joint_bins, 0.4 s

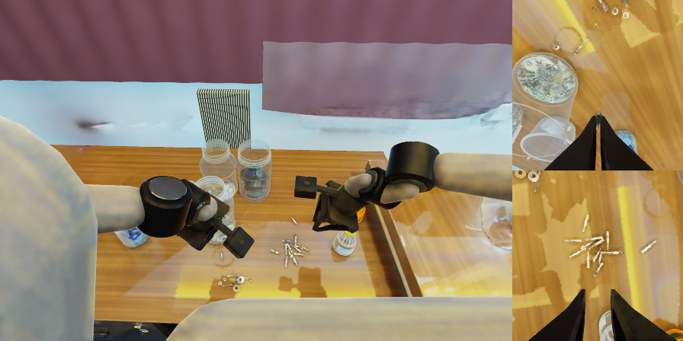R joints -48 62 -71 -128 27 44 -27, 378 -82 134, 7 40 -91, 98 -19 -1, 21. L joints -54 69 -87 -135 -41 36 -66, 352 175 132, 12 14 -98, -85 53 -3, 3. Torso joints 640. Base. Camera 64 58 628, 70 0 -71, -1 -100 0

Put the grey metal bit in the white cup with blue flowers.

132 122 128 130 132 135 137 58 127 145 137 128 143 111 135 0 128 128 128 128
